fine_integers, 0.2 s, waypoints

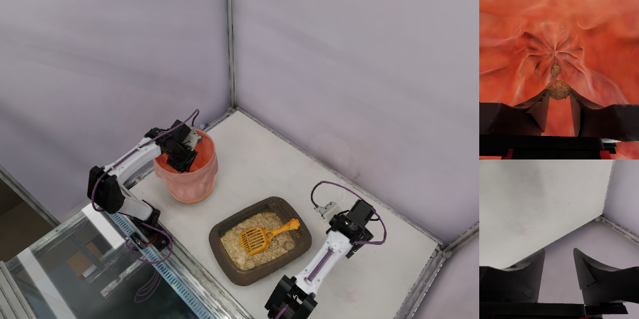R 406 -336 215, 47 -2 -88, 87 -19 46, 51. L 226 338 164, 36 4 -93, 16 -99 2, 37. Camera -155 -346 1200, 44 42 -79, 69 -72 0
40648,-33646,21466,21466,17555,5127,5096,22607,33776,16442,-30661,-2499,-5827,3706

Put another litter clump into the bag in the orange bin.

40720,-33632,21489,21470,17630,5205,5078,23858,33163,10943,-30961,-2623,-6513,3080
